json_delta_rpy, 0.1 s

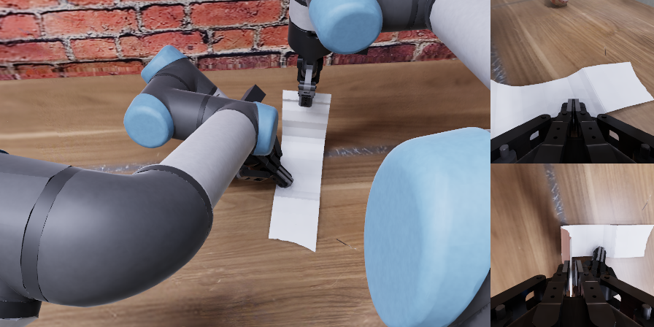R 746 -119 170, 2 0 -100, -96 27 -2, 8. L 693 -78 22, -43 -67 -61, -84 54 -1, 1. Camera 93 60 799, 63 -8 -77, -12 -99 0

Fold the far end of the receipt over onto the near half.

{"right": {"position": {"x": -5.4, "y": 1.5, "z": 0.1}, "grip": 0.00}, "left": {"grip": 0.00}}
